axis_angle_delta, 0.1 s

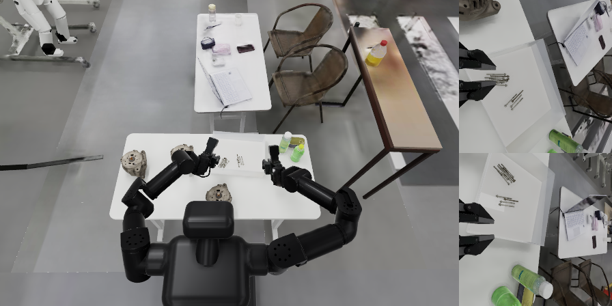R 524 -284 213, 70 11 -71, 15 -99 0, 18. L 561 -7 196, 58 -31 -75, -47 -88 0, 18. Camera -107 -46 1430, 49 -3 -87, -1 -100 3

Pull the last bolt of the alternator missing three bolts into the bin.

right position: 0.0 0.0 0.0; rotation: 0.07 -0.33 -0.94 0.1; gripper: 1.8
left position: -1.3 1.4 2.6; rotation: -0.36 -0.93 -0.11 0.5; gripper: 1.9
